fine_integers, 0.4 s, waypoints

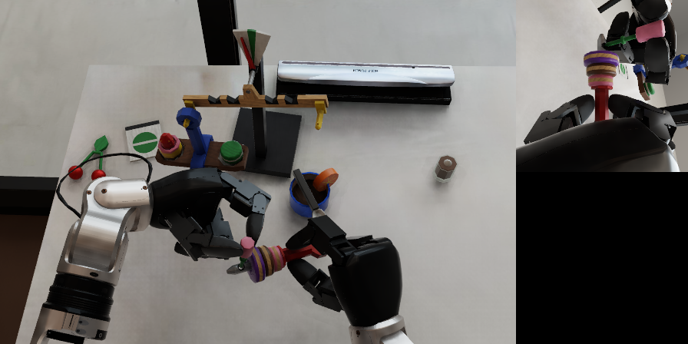R 257 -50 72, 51 76 -39, 57 4 82, 14, tips -12 67 124, -12 90 121, -48 37 56. L 236 4 143, -74 -62 27, 58 -79 -19, 12, tips 20 76 120, 23 95 125, 51 42 48. Camera -3 -26 708, 50 2 -87, -2 -100 -4
25704,-5016,7240,12992,22126,16949,1437,-1227,6701,12379,-1187,8975,12133,-4799,3664,5616,23563,423,14265,15248,7332,-21688,1227,1981,7577,11977,2329,9463,12454,5083,4249,4768

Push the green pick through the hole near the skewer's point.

25671,-4996,7245,12988,22122,16959,0,-1223,6736,12359,-1198,9009,12144,-4799,3664,5614,23654,625,12862,15382,7390,-21643,0,1982,7577,11977,2335,9483,12461,5079,4251,4753
